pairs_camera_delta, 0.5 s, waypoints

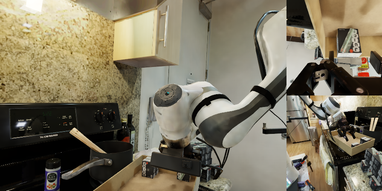R 144 242 631, 25 71 65, -91 -4 40, 64. Camera 325, 5 -100 0

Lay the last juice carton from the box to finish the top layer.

position x=+0 y=+32 z=+15 rotation rx=+0.0 ry=-0.9 rz=+0.2 grip=-1
